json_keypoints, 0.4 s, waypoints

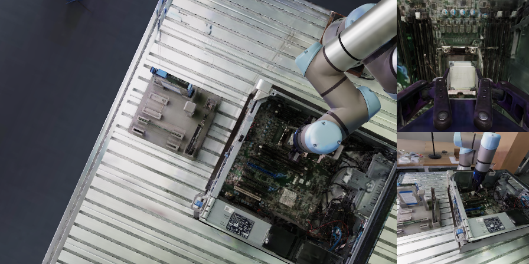R 330 -28 58, 1 1 -100, -100 3 -1, 41. Camera 481 -278 1494, -4 -2 -100, -40 92 0
{"arm": {"points": [329.6, -28.4, 178.4, 360.8, -28.6, 58.5, 299.7, -26.7, 58.2]}}

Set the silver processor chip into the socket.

{"arm": {"points": [330.8, -33.1, 174.0, 357.2, -30.6, 54.6, 310.6, -29.1, 53.5]}}
